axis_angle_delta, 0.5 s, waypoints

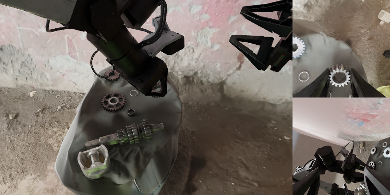R 321 -201 209, 47 88 5, 30 -11 -95, 68. L 306 -55 72, 16 -50 -85, -80 -57 19, 34. Camera -22 -17 408, 66 -3 -75, -2 -100 2

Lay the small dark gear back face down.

right position: -3.1 5.0 -0.1; rotation: 0.02 -0.04 1.00 10.9; gripper: 6.8
left position: -2.8 2.3 9.7; rotation: -0.82 -0.48 -0.30 38.2; gripper: 0.0
